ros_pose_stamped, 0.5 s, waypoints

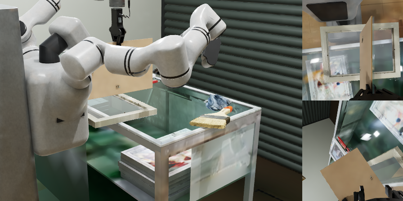R 323 -128 202, 18 85 -50, -58 -32 -75, 49. L 307 85 235, 0 0 -100, 11 99 0, 7. Camera -479 -1073 494, 60 73 -32, 77 -63 0
right_pose: {position: {x: 0.3231, y: -0.1280, z: 0.2024}, orientation: {x: -0.808, y: 0.309, z: 0.081, w: 0.496}}
right_gripper: {position: 0.0494}
left_pose: {position: {x: 0.3071, y: 0.0854, z: 0.2347}, orientation: {x: 0.054, y: 0.999, z: 0.000, w: 0.001}}
left_gripper: {position: 0.0066}

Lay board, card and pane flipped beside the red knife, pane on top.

right_pose: {position: {x: 0.3454, y: -0.1430, z: 0.1948}, orientation: {x: -0.865, y: 0.198, z: -0.046, w: 0.459}}
right_gripper: {position: 0.0500}
left_pose: {position: {x: 0.3081, y: 0.0864, z: 0.2342}, orientation: {x: 0.546, y: 0.838, z: 0.002, w: -0.001}}
left_gripper: {position: 0.0000}
